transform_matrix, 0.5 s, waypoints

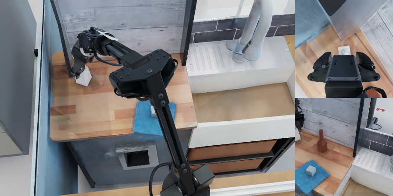R 364 230 76, 18 31 -93, 85 -53 -2, 55. Camera -190 93 849, 50 -3 -87, -6 -100 0
matrix: 0.503 0.845 0.179 0.364 0.785 -0.534 0.313 0.230 0.360 -0.017 -0.933 0.076; gripper: 0.055

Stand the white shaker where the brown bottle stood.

matrix: 0.500 0.845 0.189 0.368 0.786 -0.535 0.311 0.236 0.364 -0.007 -0.931 0.053; gripper: 0.015
